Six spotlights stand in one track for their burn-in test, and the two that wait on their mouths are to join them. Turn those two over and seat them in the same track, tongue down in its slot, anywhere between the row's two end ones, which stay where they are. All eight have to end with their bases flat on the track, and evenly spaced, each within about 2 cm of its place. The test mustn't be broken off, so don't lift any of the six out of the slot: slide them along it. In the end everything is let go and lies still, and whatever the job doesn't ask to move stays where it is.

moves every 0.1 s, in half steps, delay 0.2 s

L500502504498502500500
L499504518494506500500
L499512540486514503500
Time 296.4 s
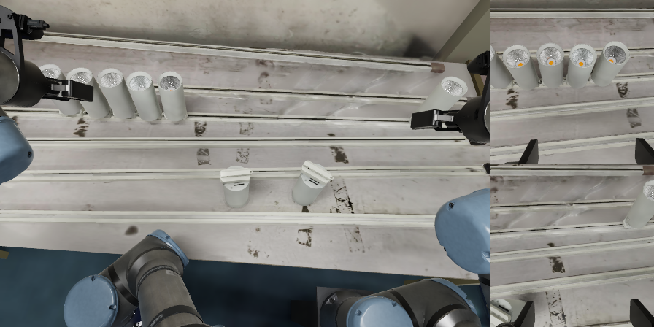C565 R597620331506588547599498490088 L414617347504587550600500492087

L498522568478522505500
L504538600471532510500
L514556629465540512500
L532580658459548517500
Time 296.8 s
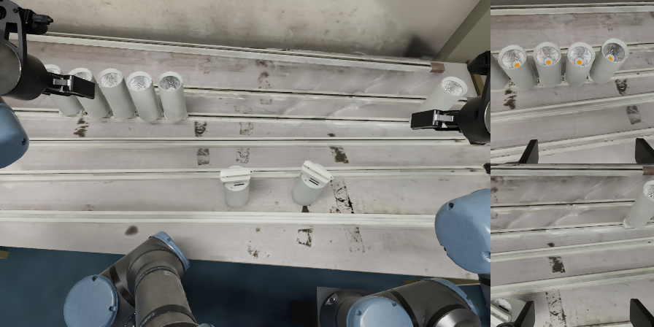C565 R597620331506588547599498490088 L414619352506590544599500485087

L556606681455554521500
L583630695456558525500
L574608654465546520500
L596624652467548524500
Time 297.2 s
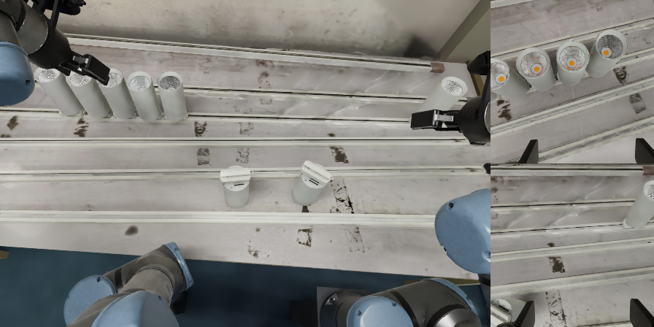C565 R597620331506588547599498490088 L418628371507596526594503466087

L614636647469548524500
L632650644470548526500
L639656631472548528500
L631644610475542524500
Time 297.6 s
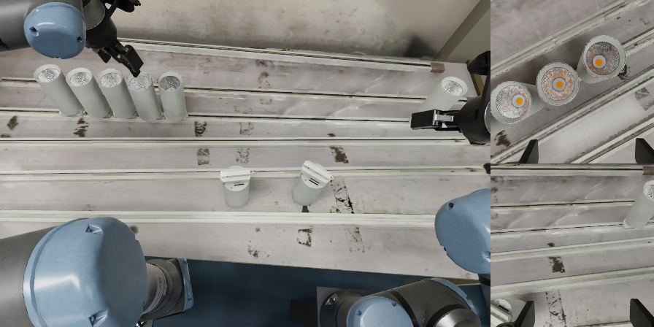C565 R597620331506588547599498490088 L430644389501599512585505447087

L605614579483532519500
L571576552489522513500
L544546529495512508500
L523524517496506504500
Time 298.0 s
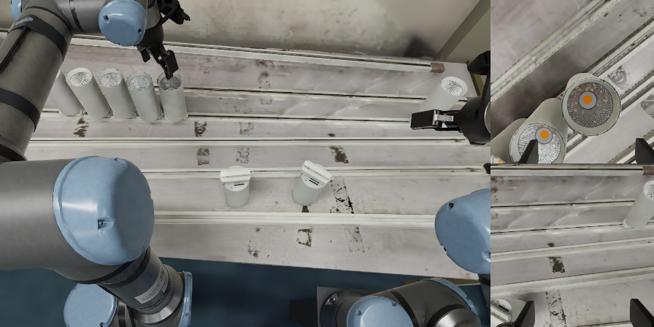C565 R597620331506588547599498490088 L444660402493600503574507433087

L511510509
L504504506
hold
hold
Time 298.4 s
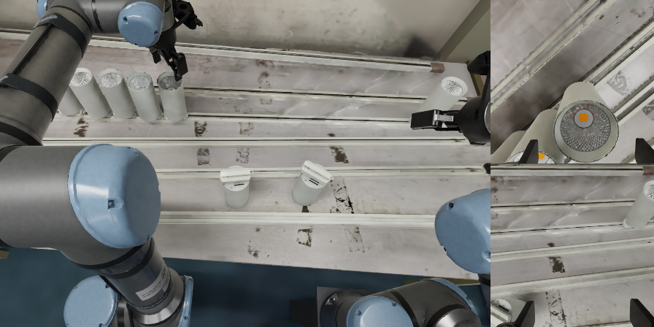C565 R597620331506588547599498490088 L447662404491600501572507431087

hold
hold
hold
hold
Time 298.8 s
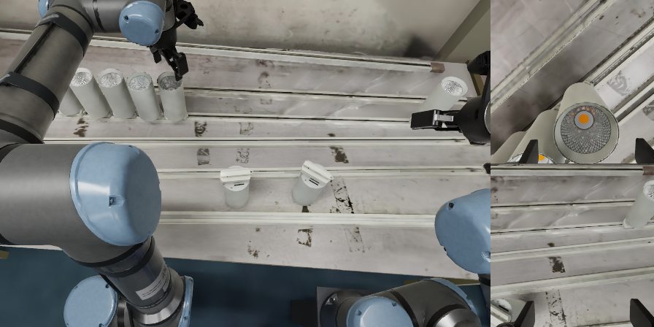C565 R597620331506588547599498490088 L447663404491600501572507431087

L498532498
L492590497
L490622493498500500500
L490608493
L494578494
L496546496
L498524498
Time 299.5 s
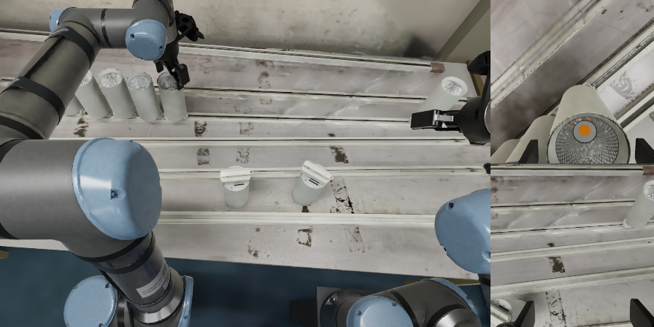C565 R597620331506588547599498490088 L446673403491600501572507431087

L498512498
L498508498
L498504498
hold
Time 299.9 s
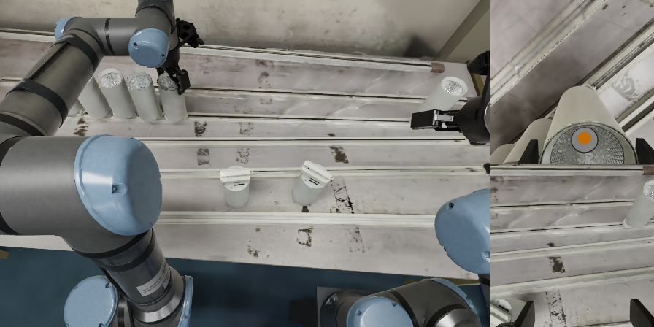C565 R597620331506588547599498490088 L446678403491600500572507431087

hold
hold
hold
hold
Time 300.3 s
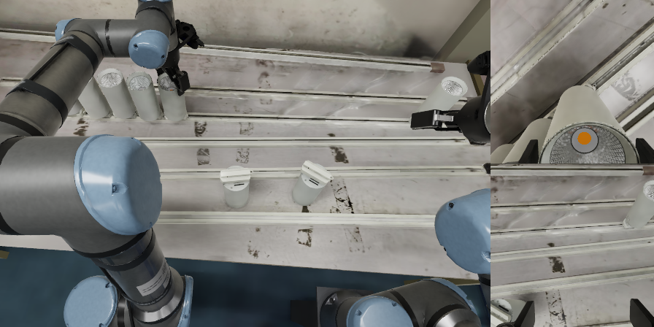C565 R597620331506588547599498490088 L446678403491600500572506431087

L500498500500500500460
L500496500500500500460
L500496500500500500460
L500494502
L512494501500500500460
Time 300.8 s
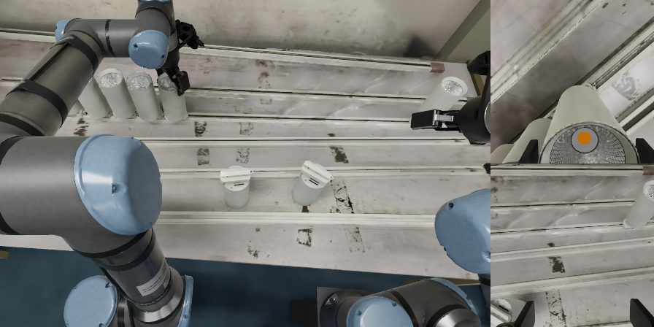C565 R597620331506588547599498490088 L446678403491600500572506431076

L524496500500500500460
L536498500500500500460
L546500499
L548502499
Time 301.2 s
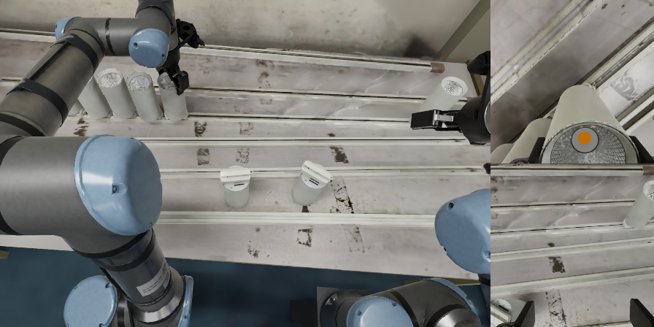C565 R597620331506588547599498490088 L447677403491600500572506431076

L550502499
L552502499
L542502499
L542502499
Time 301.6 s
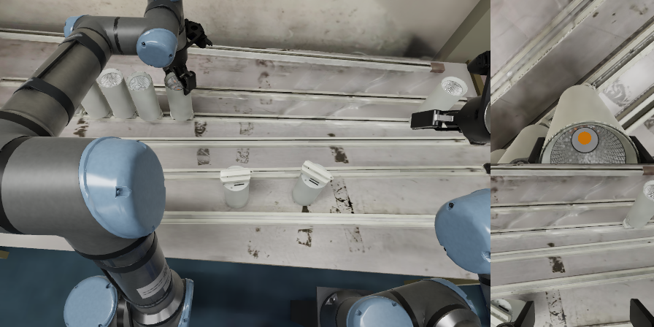C565 R597620331506588547599498490088 L453677403491600500572506431076

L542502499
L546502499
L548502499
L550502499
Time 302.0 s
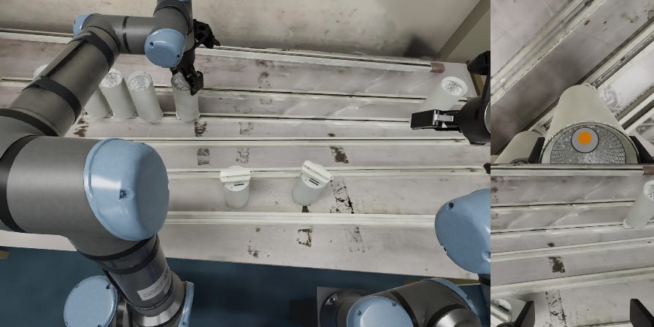C565 R597620331506588547599498490088 L457677402491600500572506431076

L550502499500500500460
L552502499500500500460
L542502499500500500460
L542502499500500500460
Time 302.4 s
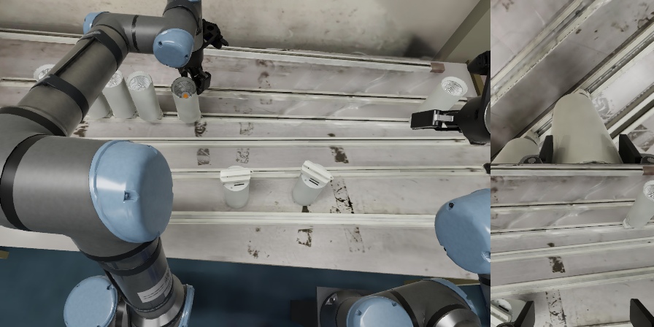C565 R597620331506588547599498490088 L463677402491600500572506431058

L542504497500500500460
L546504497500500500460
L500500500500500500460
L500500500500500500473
